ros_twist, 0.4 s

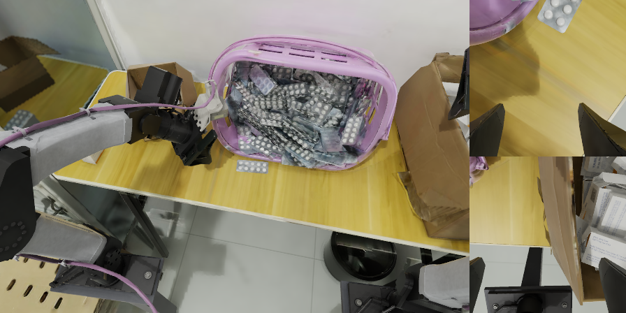R 276 -359 313, 47 -2 -88, -3 -100 0, 87. L 282 142 104, 33 -62 -71, -86 -50 4, 57. Camera -121 17 716, 54 7 -84, 12 -99 0

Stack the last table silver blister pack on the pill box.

right_twist: {linear: {x: 0.000, y: 0.000, z: 0.000}, angular: {x: 0.00, y: 0.00, z: 0.00}}
right_gripper: {position: 0.087}
left_twist: {linear: {x: 0.031, y: -0.143, z: -0.020}, angular: {x: -0.07, y: -0.08, z: -0.44}}
left_gripper: {position: 0.056}
